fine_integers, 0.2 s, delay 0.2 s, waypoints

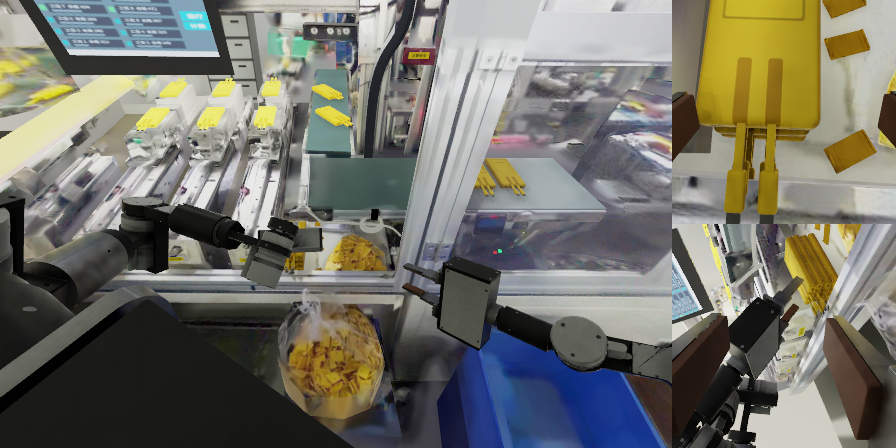R 556 116 204, 22 93 -29, -28 -22 -93, 40. L 572 432 101, 48 34 -81, 58 -82 0, 74. Base. Head 32 42. Camera 120 29 729, 63 39 -67, 53 -85 1
55619,11582,20443,-18152,4176,-75,4037,57208,43202,10066,-26857,-8567,-8783,7400,0,0,0,5567,7322

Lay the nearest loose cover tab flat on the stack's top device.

55673,11635,20500,-18216,4181,-77,4022,57945,40126,10066,-27669,-8173,-7627,4449,-18,18,-6,5552,7296
